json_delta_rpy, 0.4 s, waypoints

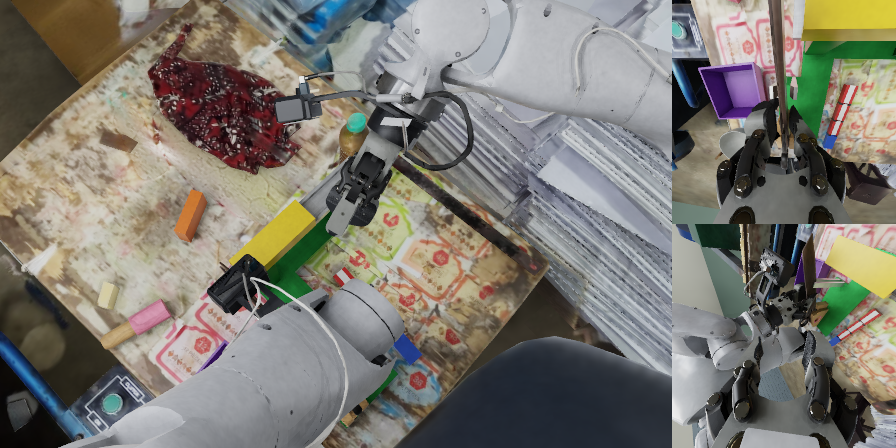R 391 -137 287, -23 81 -54, 30 -47 -83, 57. L 361 -17 121, 34 14 -93, 13 -99 -10, 11. Camera 205 23 998, 25 -21 -95, -64 -77 0

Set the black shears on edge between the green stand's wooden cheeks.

{"right": {"position": {"x": -0.2, "y": 0.2, "z": 0.1}}, "left": {"position": {"x": -1.5, "y": -0.1, "z": -3.4}, "rotation": {"roll": -0.1, "pitch": 0.3, "yaw": 0.1}, "grip": 0.00}}
